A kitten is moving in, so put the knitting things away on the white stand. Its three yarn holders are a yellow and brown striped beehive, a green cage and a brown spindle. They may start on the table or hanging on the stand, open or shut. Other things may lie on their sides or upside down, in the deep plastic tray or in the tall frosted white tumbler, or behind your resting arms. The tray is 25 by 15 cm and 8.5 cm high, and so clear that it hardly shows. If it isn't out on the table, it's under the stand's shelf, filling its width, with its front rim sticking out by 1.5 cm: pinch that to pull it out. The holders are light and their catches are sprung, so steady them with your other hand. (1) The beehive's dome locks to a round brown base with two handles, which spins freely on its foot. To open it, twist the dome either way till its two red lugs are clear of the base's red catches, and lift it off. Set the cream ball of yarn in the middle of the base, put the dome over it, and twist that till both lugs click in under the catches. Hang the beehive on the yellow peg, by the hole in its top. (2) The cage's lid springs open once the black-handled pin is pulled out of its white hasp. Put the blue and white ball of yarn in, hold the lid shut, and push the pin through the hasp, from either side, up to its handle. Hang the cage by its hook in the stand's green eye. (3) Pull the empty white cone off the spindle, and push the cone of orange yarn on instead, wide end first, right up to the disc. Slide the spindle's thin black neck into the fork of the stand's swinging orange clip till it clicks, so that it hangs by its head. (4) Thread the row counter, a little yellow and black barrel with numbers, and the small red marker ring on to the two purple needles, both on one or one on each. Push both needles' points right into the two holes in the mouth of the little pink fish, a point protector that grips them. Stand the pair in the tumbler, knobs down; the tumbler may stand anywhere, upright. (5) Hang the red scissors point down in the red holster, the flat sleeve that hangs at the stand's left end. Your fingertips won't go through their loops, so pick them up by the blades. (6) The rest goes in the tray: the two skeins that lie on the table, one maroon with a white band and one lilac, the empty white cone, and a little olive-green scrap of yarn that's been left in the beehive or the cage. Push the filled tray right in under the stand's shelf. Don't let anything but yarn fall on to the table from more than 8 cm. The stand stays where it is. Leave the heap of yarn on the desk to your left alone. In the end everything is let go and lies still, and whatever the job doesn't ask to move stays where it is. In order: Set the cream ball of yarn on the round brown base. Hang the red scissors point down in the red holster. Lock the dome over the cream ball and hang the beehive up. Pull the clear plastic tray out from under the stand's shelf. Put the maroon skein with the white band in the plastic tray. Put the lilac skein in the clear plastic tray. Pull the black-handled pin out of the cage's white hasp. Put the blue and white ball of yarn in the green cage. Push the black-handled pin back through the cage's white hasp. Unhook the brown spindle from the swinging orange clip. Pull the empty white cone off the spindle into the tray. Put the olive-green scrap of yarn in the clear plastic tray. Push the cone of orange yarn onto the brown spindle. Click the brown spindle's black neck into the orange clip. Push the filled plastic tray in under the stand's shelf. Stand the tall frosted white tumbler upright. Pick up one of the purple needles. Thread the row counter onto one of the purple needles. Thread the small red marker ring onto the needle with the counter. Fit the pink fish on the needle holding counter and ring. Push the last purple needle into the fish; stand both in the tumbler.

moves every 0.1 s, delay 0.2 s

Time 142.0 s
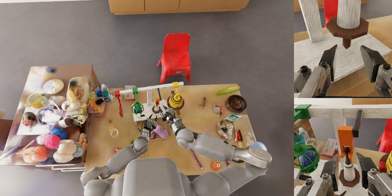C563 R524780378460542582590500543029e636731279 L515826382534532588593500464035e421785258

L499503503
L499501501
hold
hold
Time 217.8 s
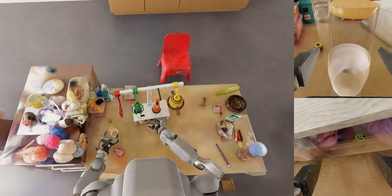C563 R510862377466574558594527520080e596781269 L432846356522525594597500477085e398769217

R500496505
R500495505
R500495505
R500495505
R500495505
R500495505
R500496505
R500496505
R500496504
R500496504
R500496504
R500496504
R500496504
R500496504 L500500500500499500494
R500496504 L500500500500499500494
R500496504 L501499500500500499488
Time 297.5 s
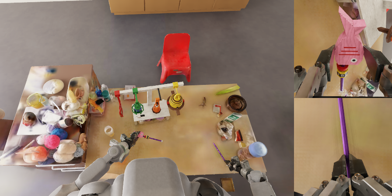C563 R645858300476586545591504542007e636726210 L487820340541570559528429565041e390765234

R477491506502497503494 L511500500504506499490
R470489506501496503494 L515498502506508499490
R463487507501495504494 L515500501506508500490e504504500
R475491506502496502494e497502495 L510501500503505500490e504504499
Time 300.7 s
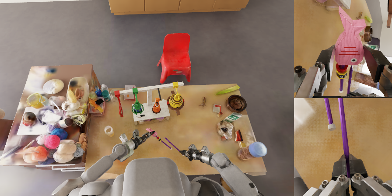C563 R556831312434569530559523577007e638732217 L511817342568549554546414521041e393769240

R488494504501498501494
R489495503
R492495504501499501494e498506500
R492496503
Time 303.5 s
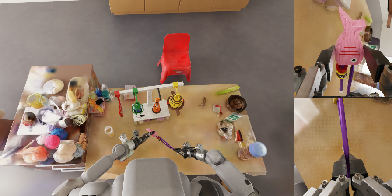C563 R547828315431567527555524580008e637737221 L511817342568549554546414521041e393769240

R489496505
R489496506
R488496507
R489496507
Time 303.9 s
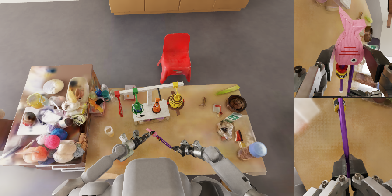C563 R543826318431568526554524580008e637740224 L511817342568549554546414521041e393769240

R490496506
R494497504
R495497503
R494497503e503498508
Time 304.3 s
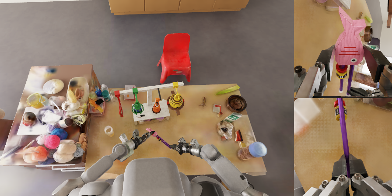C563 R540825320431568526554524580007e636742226 L511817342568549554546414521041e393769240

R494497504e503498509
R495498504
R495498503
R495498503
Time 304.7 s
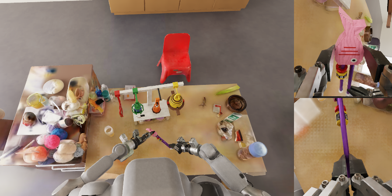C563 R538825321431567526554524580007e636743228 L511817342568549554546414521041e393769240

R496498502
R497498501e503496504
R498498501e503496504 L502500499
R499497501 L502500499
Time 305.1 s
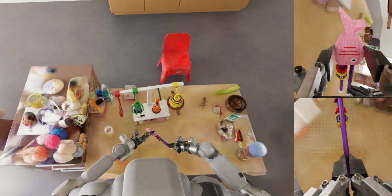C563 R538825322431568526555524580007e636743229 L510817343568549555546414521041e393769240

R498497500 L502500498
R498497500 L502500498
R498497500 L502500498
R498498500 L502500498
R498498500 L502500498
R498498500 L501500498
R498498500 L501500498
R498498500 L501500499
R498498500
R498498500501499501516 L501500498
R498498500501499501516 L501500498
R500499500500500500512
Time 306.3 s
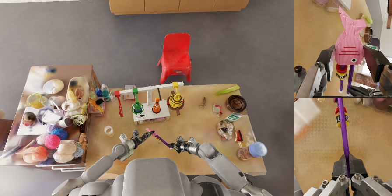C563 R537824322431567527554523581009e637743230 L511817343568549554546414521041e393769240

R503503499 L497500505
R503503499 L496500505
R503503499 L496500505
R503503499 L496500504
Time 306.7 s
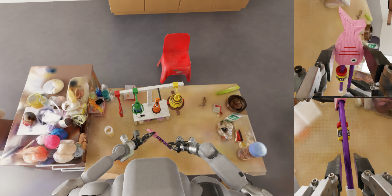C563 R536823322430566527554523581021e637742230 L512817341569549553545413521041e393769240

R514494497 L496500504
R525484494 L496500505
R531480493 L496500505
R520489494 L496500504
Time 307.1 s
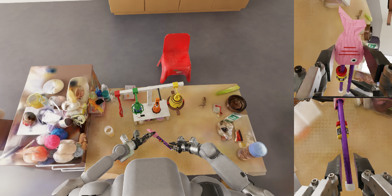C563 R541820321430567527554524581021e639738229 L512817341569549553545413521041e393769240

R523497500 L484493506504499505490
R529497505500500499500 L471486507507498509490
R539499510501502497500 L466481508508498510490
R526500506 L480487504505499506490
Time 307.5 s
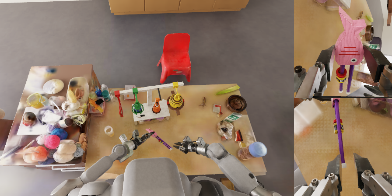C563 R551816321431567527554523581021e641728226 L507815342565551556551416517041e391767240

R526501506 L480487505505499507490
R531500507 L472486505506499510490
R539501512501502498500 L467481508508499511490
R527502508 L480486506506499506490e492489494
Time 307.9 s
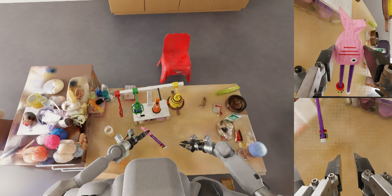C563 R562815323432568528554522581021e642725224 L498810343559553560560421511041e385760238

R526501507 L480486505505499506490e493490493
R531500507 L473485505506499509490
R539501511500502498500 L467480507508499511490
R526501508 L479487505505499507490
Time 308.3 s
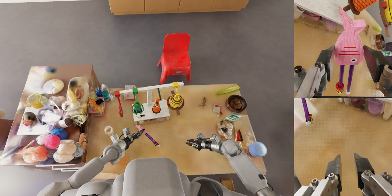C563 R573815326433568529556521580021e642724224 L488804345553554565569427504041e380753237

R526500508501501498500 L479487505506499507490
R532500508 L472484506507499510490
R539500511500501498500 L468481506508499511490
R526500508 L480486505506499506490
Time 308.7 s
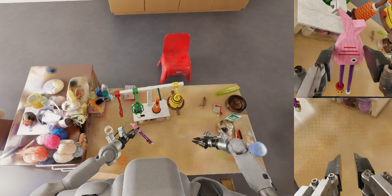C563 R584815329434569530557519580021e642724224 L479798346546555570577436499041e376745235

R525499509501501499500 L480487504505500506490
R531499509501501499500 L472483505507500510490
R539499512501502498500 L467480507508499511490e490469494
R526499509 L480487504505499507490e495483495
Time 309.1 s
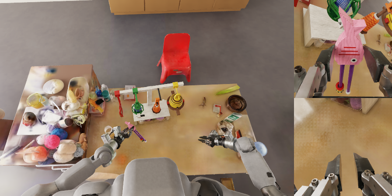C563 R596814332435570531558518580021e643723226 L469792348540553575584446493041e371735234

R526499508 L479487505505499507490
R531499509500501499500 L472484506507499509490
R538500511 L468481507509499511490
R525500506500501499500 L480489504505499507490
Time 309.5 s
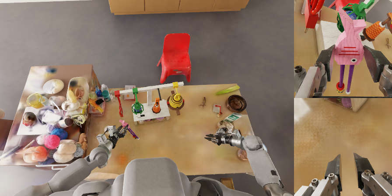C563 R607813335437570532559517579021e644722229 L460787349534551579589456490041e368723233

R511502502 L478491504505500507490
R502502499 L468488505508500510490
L465489506508499512490
L465495505507499512490
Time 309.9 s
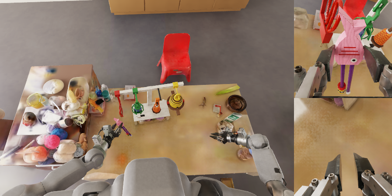C563 R613813337438571533560516579021e644721231 L449781351527546584594470486041e366707235

L463497506508499511490
L463499505507499510490
L476500503504499507490
L481499503503499506490
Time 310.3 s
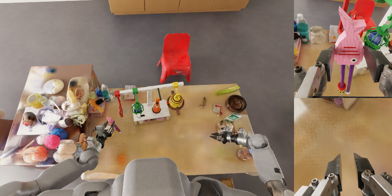C563 R613813337438571533560516579021e644721231 L437780352521541589597484484041e366696237

L480497504504500506490
L479499505504499506490
L482499504504499505490
L486498503503499503490e501494504
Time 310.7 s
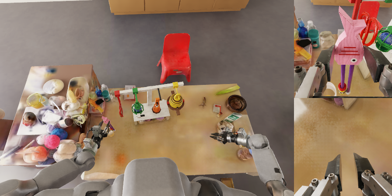C563 R613814336438571533560516579021e644721231 L431780353518539590598493483041e367691238

L487499503502500503490
L490497504503500503490
L490497504503499503490
L491498503502499502490
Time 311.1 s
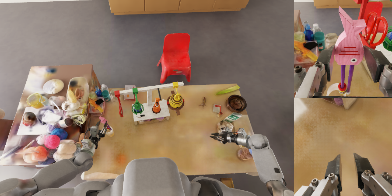C563 R614814336438571533560516579021e644721231 L427780353517536592599497483041e367690239

L491497503502500502490
L492497503502500502490
L494498503
L496498503
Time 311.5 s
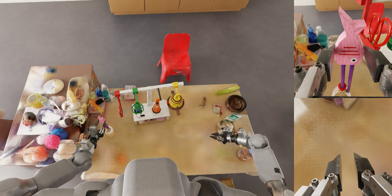C563 R614814336438571533560516579021e644721231 L425780353516536592599499483041e367689239

L496497503
L497497503
L497497503
L497497503
L497497503
L497497503
L498497502
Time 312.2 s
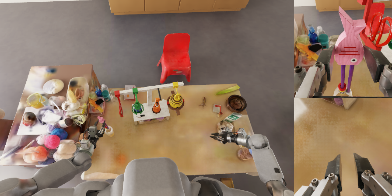C563 R614814336438571533560516579021e644721231 L424780354516535592599499484041e367689239

L499498501
hold
hold
hold
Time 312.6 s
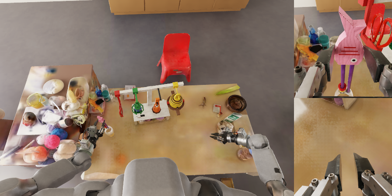C563 R614814336438571533560516579021e644721231 L424780354515535592599499484041e367691239

hold
L498508502499500500490
L497517504497500500490
L498524503
L499524502
L499529500
L498531500
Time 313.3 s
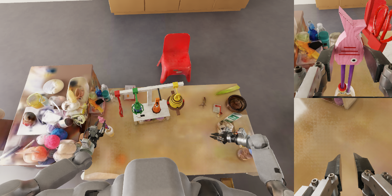C563 R614814336438571533560516579021e644721231 L424788355516537592599499483041e366700236

L498534500
L498537499
L498529499
L497527499
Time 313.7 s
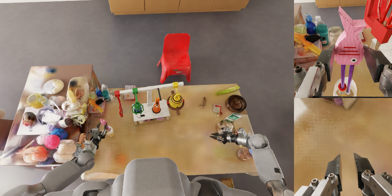C563 R614814336438571533560516579021e644721231 L424801355516537592599499483041e367715232

L499526501
L499528499
L498517500
L499514500
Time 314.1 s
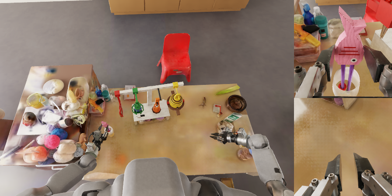C563 R613814336438571533560516579021e644721231 L424811355516537592599499484041e369726229

L500513501e506516494
L501513500
L499509500
L500507500
